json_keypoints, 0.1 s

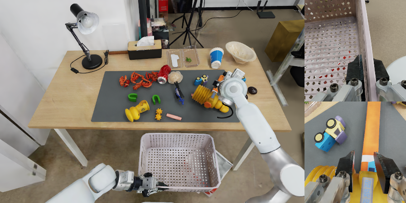R 695 -316 106, 71 -8 -70, -41 -86 -31, 27. L 215 -29 -17, 4 -82 -57, -99 3 -10, 3. Camera -3 -14 863, 62 5 -78, 2 -100 -5
{"right": {"points": [610.2, -305.6, 190.4, 705.0, -295.4, 113.7, 685.7, -335.9, 99.0]}, "left": {"points": [210.2, 68.9, 51.1, 202.8, -29.1, -18.6, 226.2, -29.7, -16.3]}}

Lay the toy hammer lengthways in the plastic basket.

{"right": {"points": [638.5, -316.0, 173.4, 732.8, -299.6, 94.8, 704.2, -350.6, 74.2]}, "left": {"points": [210.3, 69.0, 51.2, 204.7, -29.2, -18.3, 224.6, -29.7, -16.3]}}
